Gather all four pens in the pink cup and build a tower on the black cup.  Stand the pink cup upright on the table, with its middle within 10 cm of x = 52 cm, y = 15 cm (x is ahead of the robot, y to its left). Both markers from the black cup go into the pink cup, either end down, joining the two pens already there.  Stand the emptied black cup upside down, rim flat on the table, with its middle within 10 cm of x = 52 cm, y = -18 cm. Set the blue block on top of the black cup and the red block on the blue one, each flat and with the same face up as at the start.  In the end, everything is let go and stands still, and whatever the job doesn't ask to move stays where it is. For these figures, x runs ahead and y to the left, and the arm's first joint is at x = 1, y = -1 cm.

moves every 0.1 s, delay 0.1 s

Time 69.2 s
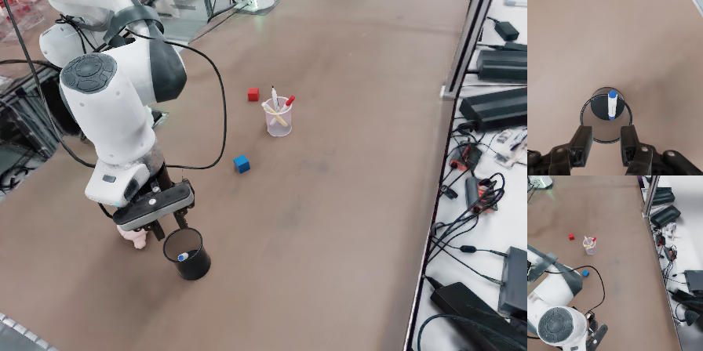C547 R437641349497600500412497452030e389530450

R509507482501502497500
R508508482501502498500
R508508482501502498500
R509508484501502498500
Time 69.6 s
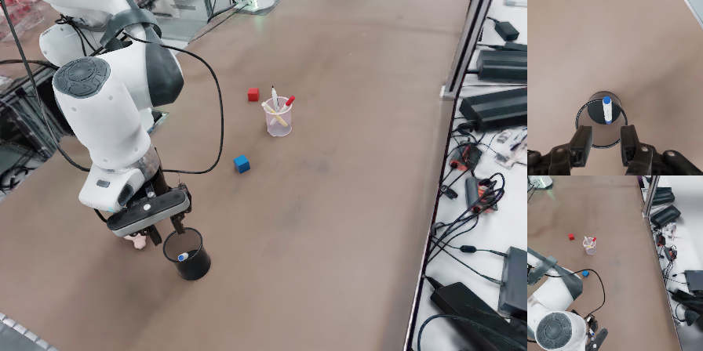C547 R436641346498600499412498453030e389531448

R511508487501502498500
R512507490501502497500
R512507491501501497500
R512507492501501497500
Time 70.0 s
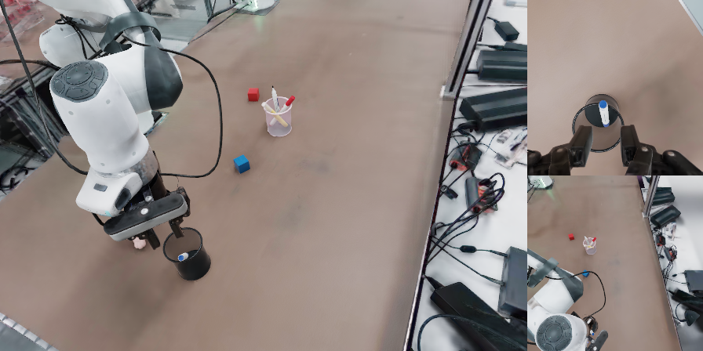C547 R436642344498600499411497454030e390532448

R511507493502501498500
R511507493502501498500
R511507493502501498500
R511507493502501498500
R511507493502501498500
R511507493502501498500
R509506493
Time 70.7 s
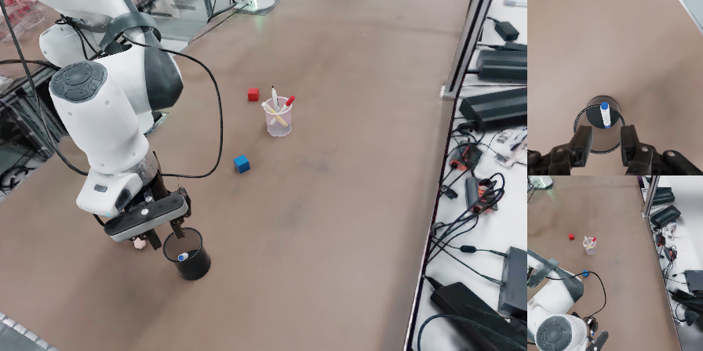C547 R437642344499600499411498454030e390532447

R506504495
R504501497
R502498501
R501496503
